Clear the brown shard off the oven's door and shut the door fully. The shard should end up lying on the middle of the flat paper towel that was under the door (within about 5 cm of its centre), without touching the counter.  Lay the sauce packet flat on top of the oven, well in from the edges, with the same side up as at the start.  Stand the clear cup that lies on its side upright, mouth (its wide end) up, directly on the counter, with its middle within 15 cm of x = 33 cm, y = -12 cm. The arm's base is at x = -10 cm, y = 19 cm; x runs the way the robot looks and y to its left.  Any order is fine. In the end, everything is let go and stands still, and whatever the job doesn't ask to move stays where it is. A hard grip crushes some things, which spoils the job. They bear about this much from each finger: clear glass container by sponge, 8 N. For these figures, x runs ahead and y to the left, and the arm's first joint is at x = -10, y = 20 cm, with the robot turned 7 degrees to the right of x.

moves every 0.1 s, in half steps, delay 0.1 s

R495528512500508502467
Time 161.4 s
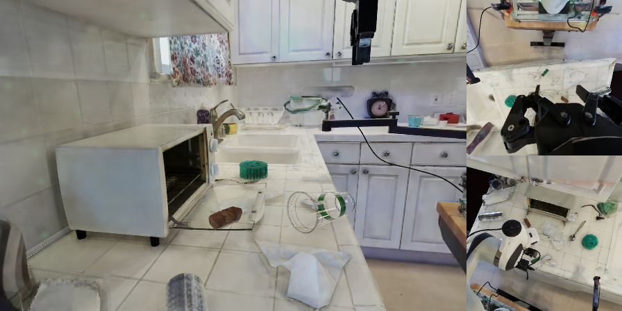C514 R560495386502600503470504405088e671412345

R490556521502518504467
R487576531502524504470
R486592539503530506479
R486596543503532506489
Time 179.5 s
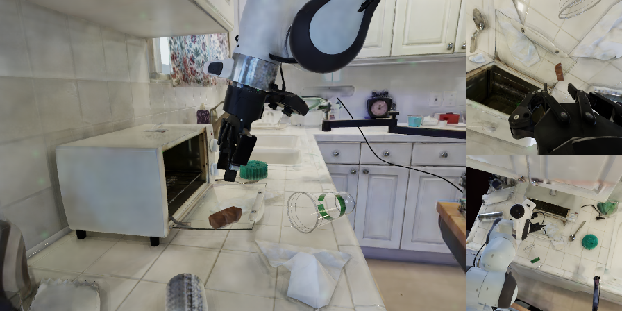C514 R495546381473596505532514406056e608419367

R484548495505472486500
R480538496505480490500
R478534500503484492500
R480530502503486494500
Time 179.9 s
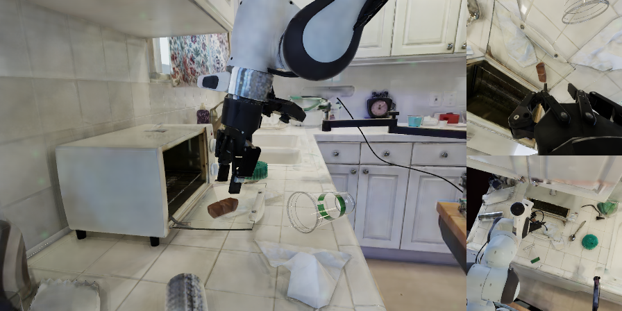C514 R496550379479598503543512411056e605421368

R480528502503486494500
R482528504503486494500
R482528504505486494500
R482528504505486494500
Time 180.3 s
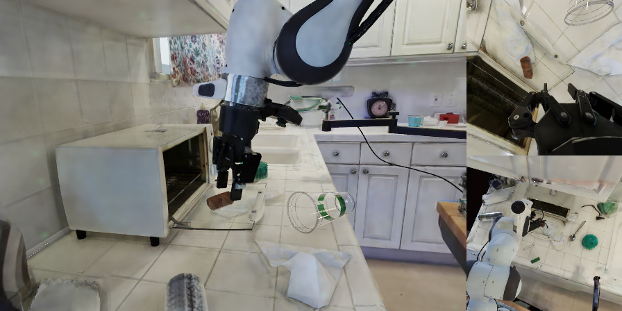C514 R496554378483599502551511414056e602423369

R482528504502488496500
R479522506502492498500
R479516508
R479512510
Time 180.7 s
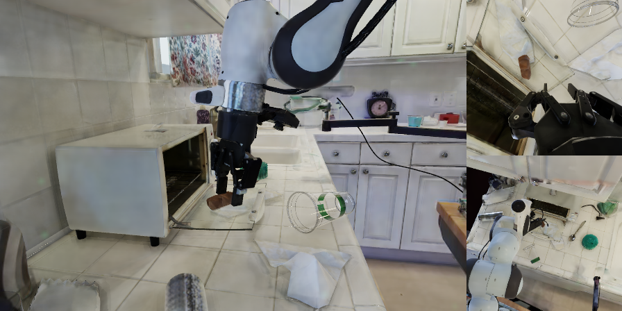C514 R496556377486599502555509417056e601424369

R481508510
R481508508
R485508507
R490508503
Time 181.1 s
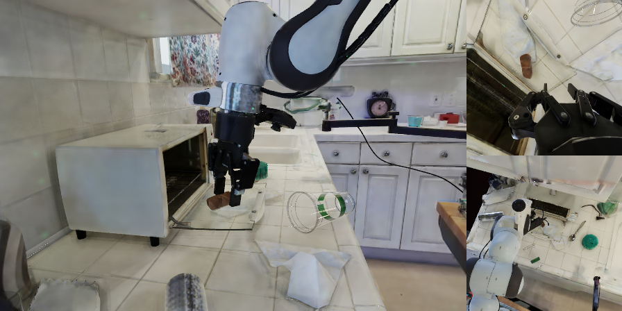C514 R495557378485599502556510418056e600425370

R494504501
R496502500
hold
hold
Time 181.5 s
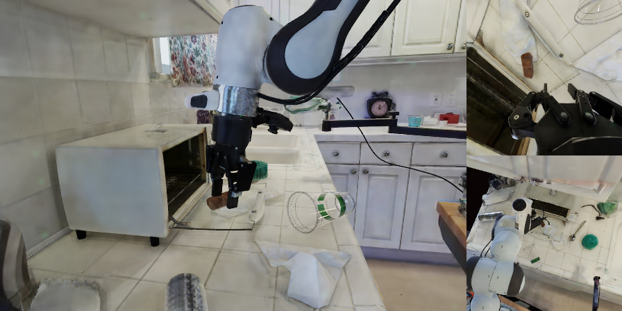C514 R494557379486599503556510418056e599426371

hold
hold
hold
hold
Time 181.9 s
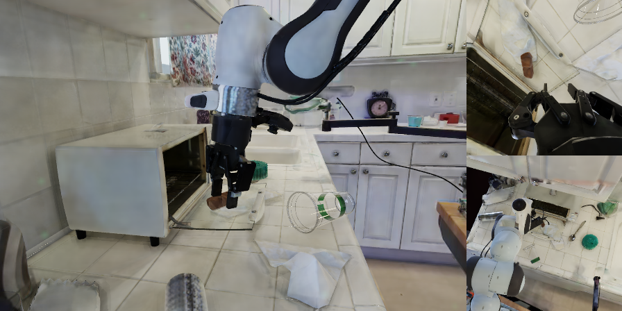C514 R494557379485599503555510417056e599426371

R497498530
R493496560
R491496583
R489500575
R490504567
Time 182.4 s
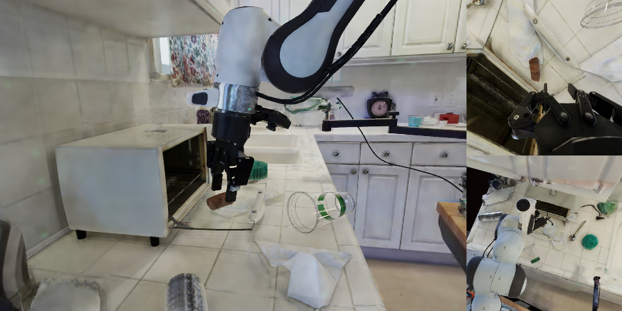C514 R493556388484599504553512416056e599426373

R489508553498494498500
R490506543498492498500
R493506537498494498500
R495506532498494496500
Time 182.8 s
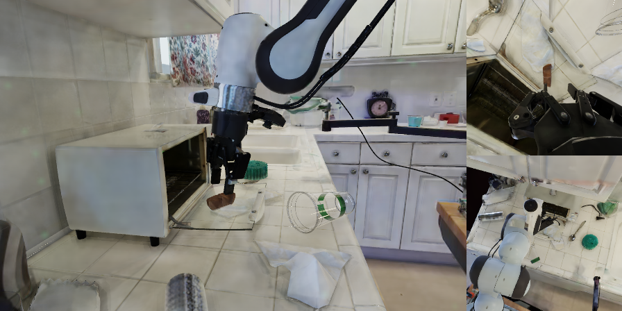C514 R492556396483598504554513417056e599428376

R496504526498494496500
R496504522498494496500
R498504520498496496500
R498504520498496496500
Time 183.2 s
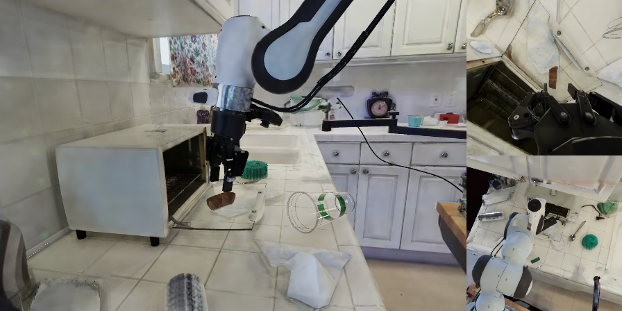C514 R491556400483598504554513417056e598429378

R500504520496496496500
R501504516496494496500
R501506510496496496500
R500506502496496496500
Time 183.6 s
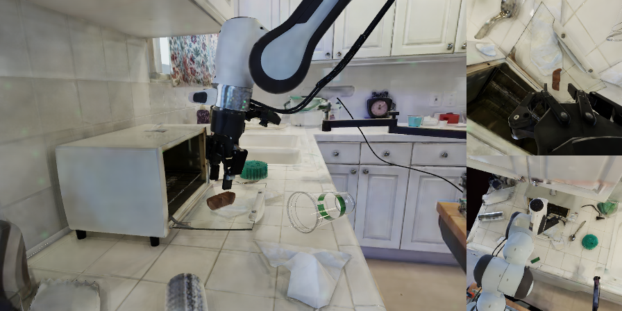C514 R491556402484599505554513417056e598429379

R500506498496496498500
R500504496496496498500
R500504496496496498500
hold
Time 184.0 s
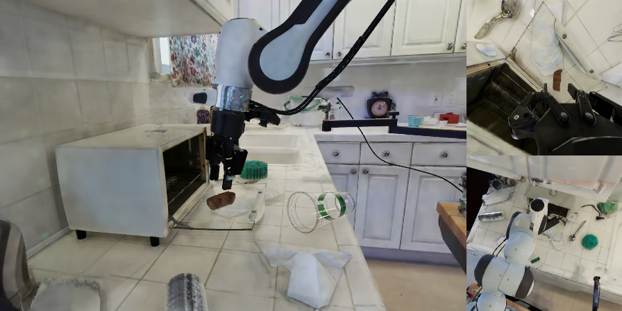C514 R491557402484599504555513417056e598429379

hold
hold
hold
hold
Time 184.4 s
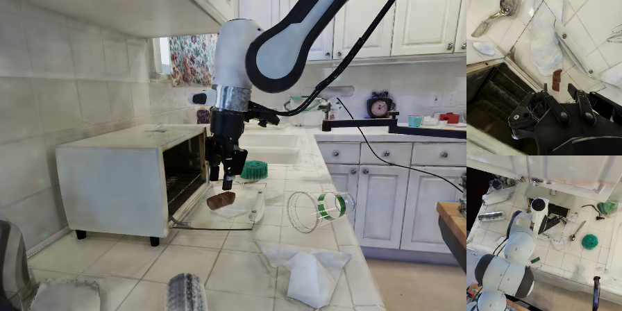C514 R491557402484599503556511418056e597430379

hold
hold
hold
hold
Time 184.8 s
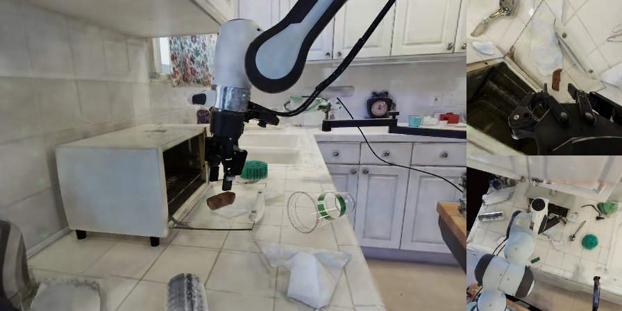C514 R491557402485599503556511418056e597430379

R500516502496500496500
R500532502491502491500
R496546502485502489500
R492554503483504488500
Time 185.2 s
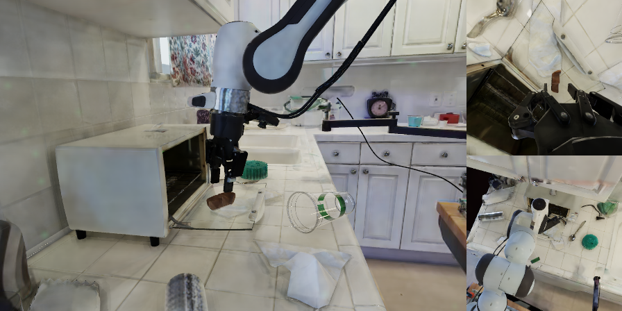C514 R492560402488599500556506417056e596432380

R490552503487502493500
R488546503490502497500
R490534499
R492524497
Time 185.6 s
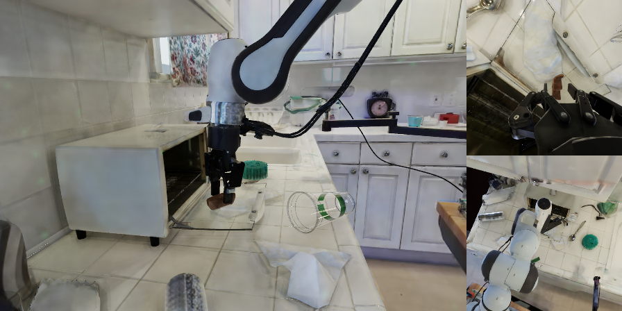C514 R491566402492600495555500416056e592436383

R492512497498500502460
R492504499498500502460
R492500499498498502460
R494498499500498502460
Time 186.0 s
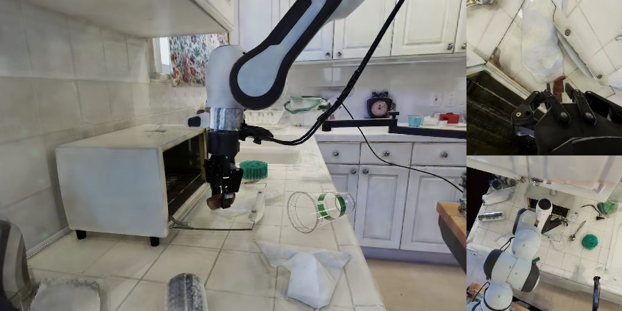C514 R490569402492600495555500416034e591438384

R496500498498500502465
R498502498498500502474
R498502498498500502474
R500502500500500502474
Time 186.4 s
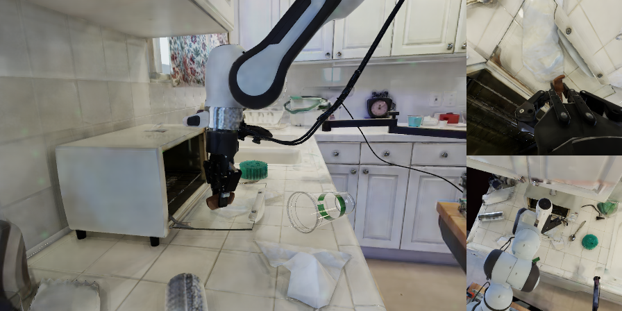C514 R490568402492600494555499416025e591438384

hold
hold
hold
hold
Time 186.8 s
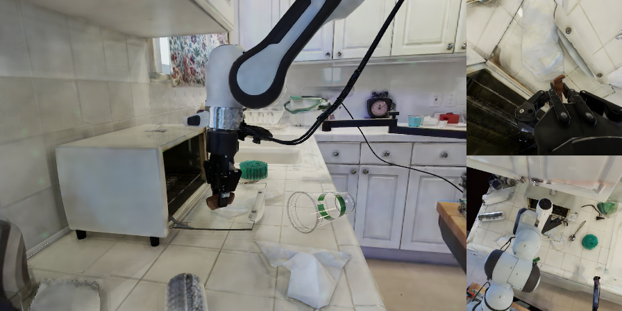C514 R490568402492599494555499416025e592438384

R516462501
R532422503
R534422505
R536434503
R536456497
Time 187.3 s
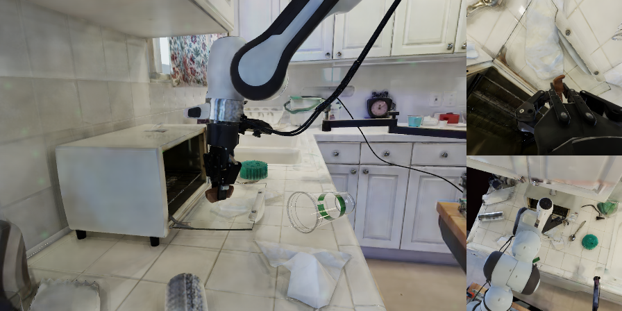C514 R490562404489599494555501417025e594435384

R533476491
R529484491
R525486492
R520484496
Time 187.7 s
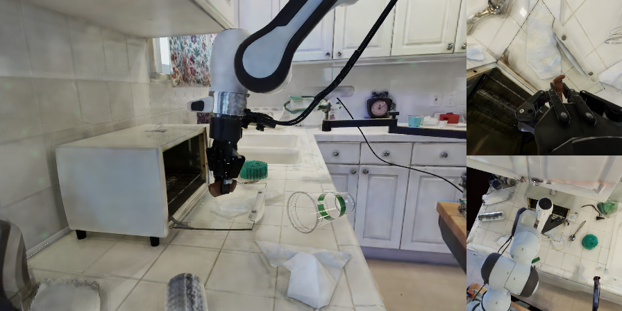C514 R492561403490599494555501417025e596433383

R514484499
R508488501
R504496502
hold
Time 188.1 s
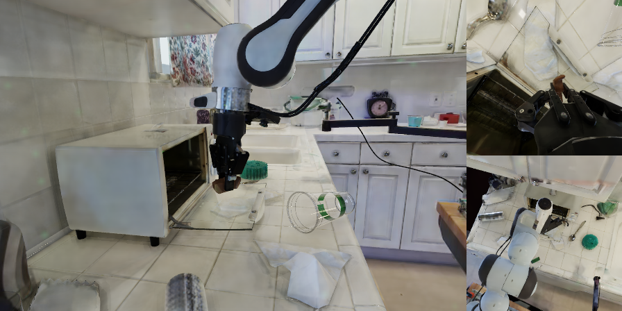C514 R494558402491599494555500417025e597431382

R498506502
R498506502
R496504502
R494504501
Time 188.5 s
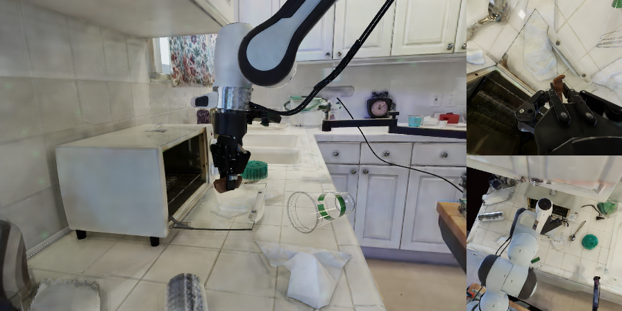C514 R495559402492599494555500417025e598431382

R494502499
R494502499
R494502499
R494502499
R494502499
R494502499
R494502499
R494502501
R494502501
R494502501
R494502501
R494500501
R496500502
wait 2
